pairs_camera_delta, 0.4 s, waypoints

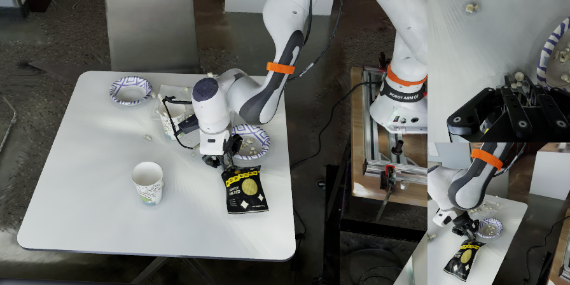R 40 65 1423, 18 58 79, 81 -54 21, 26. Camera 1105, 0 -68 -73

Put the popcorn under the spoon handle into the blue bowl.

position x=+2 y=-2 z=+2 rotation rx=+0.3 ry=-0.4 rz=+0.1 grip=-26
